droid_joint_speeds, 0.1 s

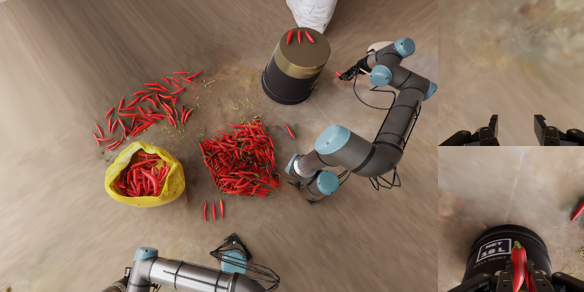R joints 17 -92 94 -96 -70 -80, 359 -705 344, 34 4 -94, -14 99 -1, 18. L joints 133 -96 114 -107 -90 -6, 220 689 217, 0 0 -100, -76 65 0, 49. Camera 200 232 1328, 24 -19 -95, -61 -79 0

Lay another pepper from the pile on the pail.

[0.04, 0.10, -0.14, 0.03, 0.00, 0.06, 0.79, 0.00, 0.00, 0.00, 0.00, 0.00, 0.00, 0.43]
